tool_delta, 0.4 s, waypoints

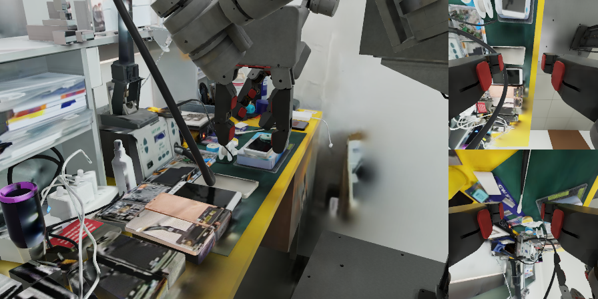R 89 382 1142, -43 82 -38, 68 1 -74, 106. L 65 306 763, 1 100 0, 92 -1 -40, 106. Camera 438, 0 39 92, 100 0 0

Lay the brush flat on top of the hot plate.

R495497503501485503500 L502502500500500500499
